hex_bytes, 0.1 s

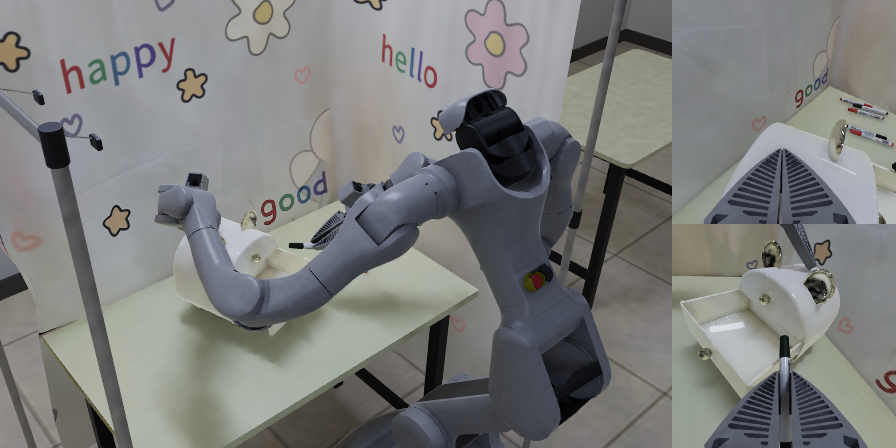R -48 1148 1591, -75 66 2, -20 -25 95, 13. L -310 1081 1583, 9 66 75, 99 0 -12, 0. Camera 1332, 0 56 83, 100 0 0

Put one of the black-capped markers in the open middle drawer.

87A7B082385F8137EEFFF800800800800800800FFF
